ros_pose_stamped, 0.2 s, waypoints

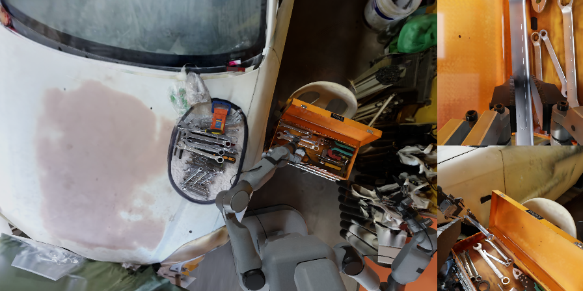R 300 -457 132, 90 35 -26, 36 -93 -1, 100. L 565 -192 -149, 30 -58 -76, -72 39 -58, 15. Camera 514 274 1492, 5 -1 -100, -16 -99 0
right_pose: {position: {x: 0.3002, y: -0.4573, z: 0.1322}, orientation: {x: -0.779, y: -0.143, z: -0.599, w: 0.115}}
right_gripper: {position: 0.1004}
left_pose: {position: {x: 0.5652, y: -0.1920, z: -0.1485}, orientation: {x: -0.429, y: 0.835, z: -0.345, w: 0.001}}
left_gripper: {position: 0.0145}

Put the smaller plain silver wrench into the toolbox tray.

left_pose: {position: {x: 0.5688, y: -0.2013, z: -0.1842}, orientation: {x: -0.436, y: 0.831, z: -0.347, w: -0.004}}
left_gripper: {position: 0.0000}
